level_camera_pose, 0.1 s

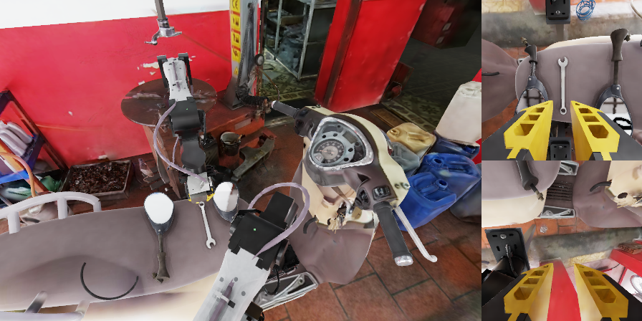R 84 568 216, 26 95 16, 90 -30 32, 28. L -115 568 416, 12 92 -36, -95 0 -30, 23. Camera 718, 0 70 71, 100 0 0
R521642304526595516590470532028 L471642354512592464405500470023

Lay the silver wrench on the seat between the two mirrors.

L471638353513591460405501470023
